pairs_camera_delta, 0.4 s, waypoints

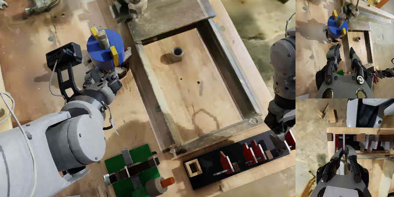R 337 91 712, 14 75 65, -94 30 -15, 5. L -93 -54 649, 13 -52 84, 89 -31 -34, 25. Camera 798, 0 -32 -95

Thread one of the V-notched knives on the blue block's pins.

R: position x=-16 y=+6 z=-5 rotation rx=+2.1 ry=-0.3 rz=+0.1 grip=-5 | L: position x=-10 y=+24 z=-20 rotation rx=-4.2 ry=+16.8 rz=-2.9 grip=+1
